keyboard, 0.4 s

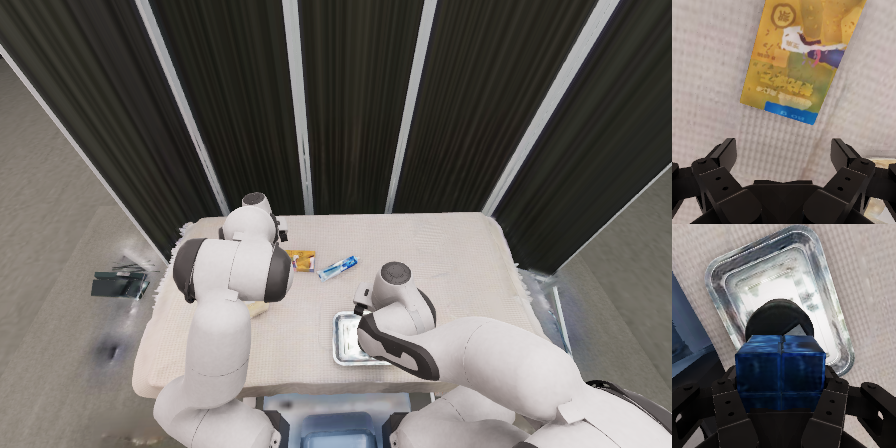R 133 944 361, 0 100 0, 36 0 93, 58. L -262 1033 679, 0 100 0, 27 0 -96, 85. Camera 1099, 0 78 63, 100 0 0

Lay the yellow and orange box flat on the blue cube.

R> x40 L> d6 f36 w3 e1
